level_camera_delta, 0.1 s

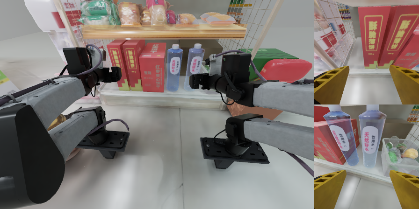R 208 270 483, -15 32 93, 99 -1 16, 94. L -240 245 522, 9 29 95, 100 -1 -9, 87. Camera 422, -2 66 75, 100 2 0

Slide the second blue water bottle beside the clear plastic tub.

R509468497503509501501 L500500500500500500500
